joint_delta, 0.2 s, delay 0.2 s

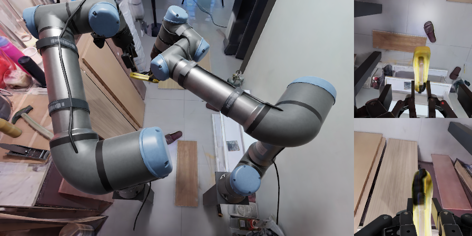R joints -39 -97 -85 -73 107 134, 428 167 228, -6 39 -92, -99 -14 1, 26. L joints -71 -79 -82 -111 80 -79, 421 225 309, 2 -18 -98, 99 14 0, 83. Camera -148 29 839, 50 1 -87, 4 -100 1

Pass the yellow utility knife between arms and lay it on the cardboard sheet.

R500500504496501499474 L500500500500500500498
